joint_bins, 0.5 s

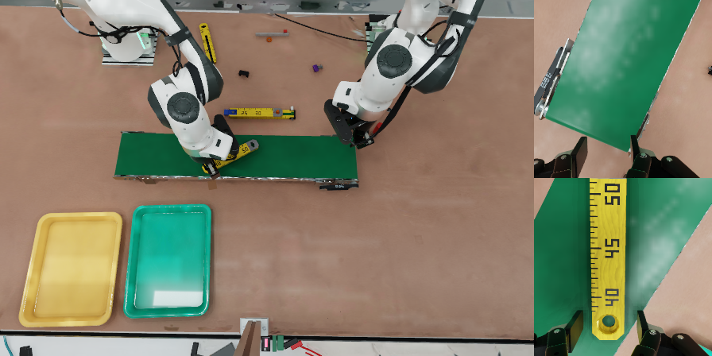R joints 41 27 -6 -109 2 138 -85, 512 -155 88, 0 1 -100, 87 49 1, 60. L joints -46 2 17 -134 -1 136 37, 440 274 163, 0 -1 -100, -91 -41 0, 49. Camera 865 19 1036, -32 1 -95, -1 100 1

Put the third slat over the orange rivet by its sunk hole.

128 128 128 128 128 128 128 173 128 128 128 128 128 128 128 142
